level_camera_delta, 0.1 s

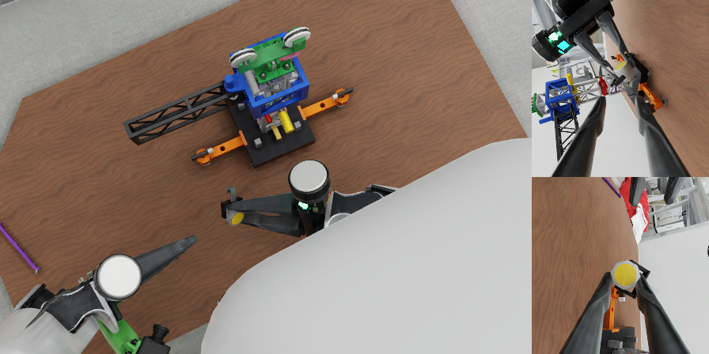R -27 714 80, -96 27 7, -22 -88 41, 21. L -89 688 39, 78 38 49, -36 92 -15, 26. Camera 817, 0 99 17, 100 0 0

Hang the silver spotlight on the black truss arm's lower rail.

R494492501509502499479 L491494500491490488499
